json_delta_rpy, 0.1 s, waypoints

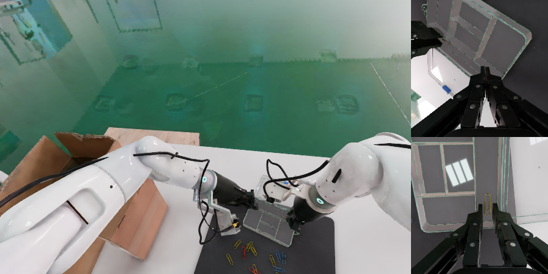R 497 -99 24, 14 9 -99, 96 -25 11, 13. L 506 12 36, 19 -55 -82, -14 81 -57, 0. Camera 225 20 713, 60 25 -76, 26 -96 -12

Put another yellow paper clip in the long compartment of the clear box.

{"right": {"position": {"x": -1.1, "y": 1.0, "z": 18.1}, "rotation": {"roll": 0.0, "pitch": -0.2, "yaw": 0.1}, "grip": 0.12}, "left": {"position": {"x": -0.2, "y": 0.3, "z": 0.0}, "rotation": {"roll": 0.5, "pitch": 0.2, "yaw": 0.0}}}
